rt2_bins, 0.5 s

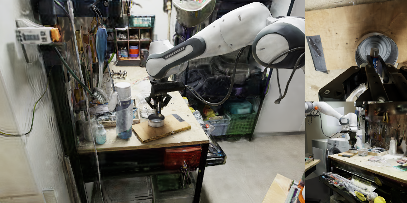R 664 -7 80, 0 0 -100, 42 91 0, 14. Camera 74 631 564, 63 -64 -44, -71 -70 1

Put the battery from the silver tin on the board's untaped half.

0 127 129 130 128 128 130 255
